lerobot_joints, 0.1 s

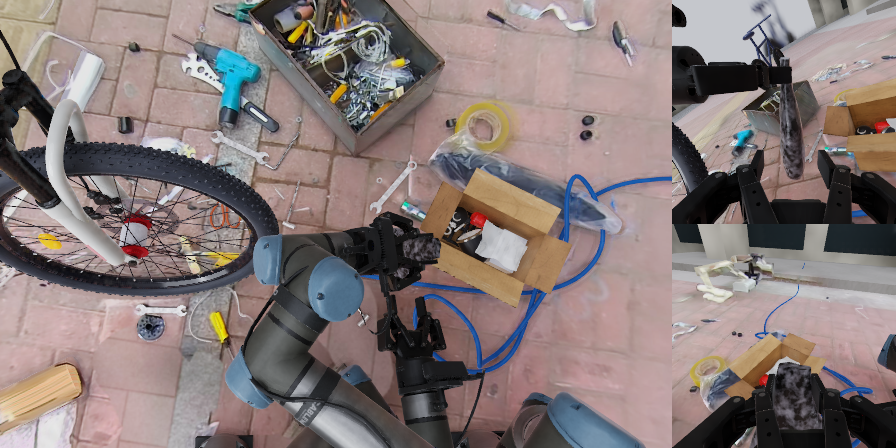R joints -37 -111 -73 -140 54 153, 485 -135 340, 7 -88 -47, -99 -10 6, 43. L joints -145 -108 -123 17 146 0, 393 -102 269, 95 7 -30, -8 -88 -47, 65. Camera 424 33 1199, 13 0 -99, -2 -100 0
{"right_j1.pos": -36.7, "right_j2.pos": -110.8, "right_j3.pos": -72.7, "right_j4.pos": -139.7, "right_j5.pos": 54.5, "right_j6.pos": 153.0, "right_grip.pos": 49, "left_j1.pos": -145.0, "left_j2.pos": -108.1, "left_j3.pos": -123.1, "left_j4.pos": 17.0, "left_j5.pos": 146.1, "left_j6.pos": 0.4, "left_grip.pos": 74}

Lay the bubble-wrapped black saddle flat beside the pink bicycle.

{"right_j1.pos": -36.7, "right_j2.pos": -110.7, "right_j3.pos": -72.7, "right_j4.pos": -139.7, "right_j5.pos": 54.5, "right_j6.pos": 153.0, "right_grip.pos": 5, "left_j1.pos": -139.9, "left_j2.pos": -111.8, "left_j3.pos": -121.1, "left_j4.pos": 22.3, "left_j5.pos": 141.2, "left_j6.pos": 1.5, "left_grip.pos": 74}
